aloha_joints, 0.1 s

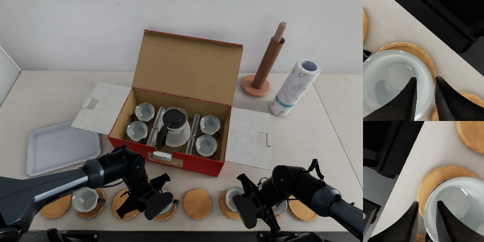R joints 18 72 -22 21 50 -113, 109 -202 55, -13 25 -96, 91 42 -1, 19. L joints -47 92 -45 -22 53 108, 118 80 60, -25 -17 -95, -63 77 3, 20. Camera 0 -1 718, 54 -1 -84, -1 -100 1
[-0.813, 1.610, -0.786, -0.388, 0.929, 1.882, 0.20, 0.321, 1.254, -0.386, 0.373, 0.872, -1.970, 0.19]

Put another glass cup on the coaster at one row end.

[-0.813, 1.602, -0.792, -0.383, 0.940, 1.877, 0.20, 0.319, 1.242, -0.397, 0.369, 0.889, -1.962, 0.20]
